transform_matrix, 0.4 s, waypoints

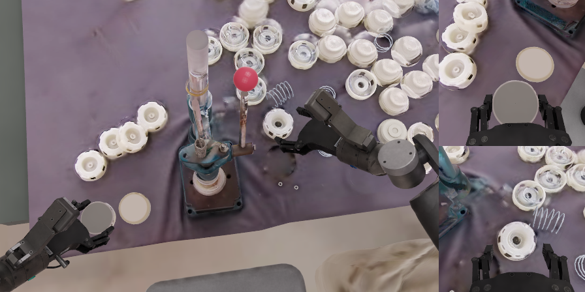R 488 -185 46, 55 54 -64, 70 -71 1, 71. L 360 226 42, 43 -60 -68, -81 -58 0, 65. Camera 224 2 1011, 25 -4 -97, -15 -99 0
right matrix: 0.453 0.701 0.551 0.488 0.452 -0.714 0.535 -0.185 0.768 0.007 -0.640 0.046; gripper: 0.071
left matrix: 0.394 -0.813 0.430 0.360 -0.553 -0.583 -0.595 0.226 0.734 -0.003 -0.679 0.042; gripper: 0.065

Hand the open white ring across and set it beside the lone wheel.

right matrix: 0.456 0.701 0.548 0.506 0.450 -0.713 0.538 -0.167 0.768 0.001 -0.640 0.018; gripper: 0.070
left matrix: 0.395 -0.813 0.428 0.360 -0.552 -0.583 -0.596 0.227 0.734 -0.001 -0.679 0.021; gripper: 0.054
